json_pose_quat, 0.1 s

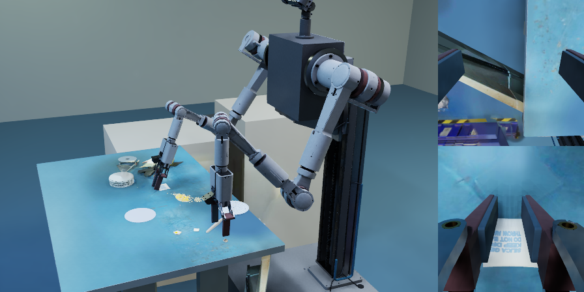R 531 -203 18, 36 2 -93, 7 -100 1, 21. L 478 408 127, 2 0 -100, 3 -100 0, 78. Camera 945 1676 883, -32 -88 -34, -94 34 0
{"right": {"position": [0.531, -0.203, 0.018], "rotation": [0.004, -0.982, -0.037, -0.184], "gripper": 0.021}, "left": {"position": [0.478, 0.408, 0.127], "rotation": [0.002, 1.000, 0.014, 0.008], "gripper": 0.078}}

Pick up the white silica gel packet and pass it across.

{"right": {"position": [0.517, -0.205, 0.017], "rotation": [0.004, -0.983, -0.021, -0.181]}, "left": {"rotation": [0.003, 1.000, 0.014, 0.008]}}
